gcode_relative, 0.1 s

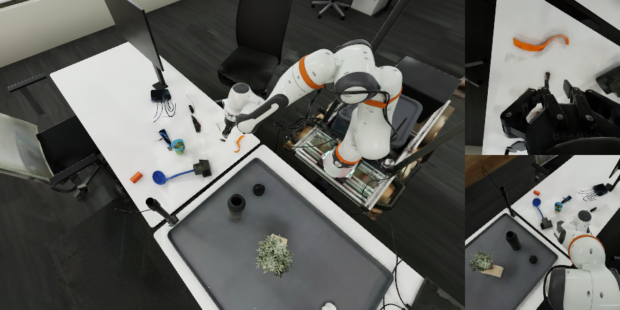R 329 -528 87, 11 -15 -98, 93 38 5, 36. Camera 771 -6 1002, -35 -38 -86, -74 67 0

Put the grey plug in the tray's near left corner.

G91 G1 X0.6 Y-3.3 Z-0.9 A1.1 B0.5 C-1.0 S36.0
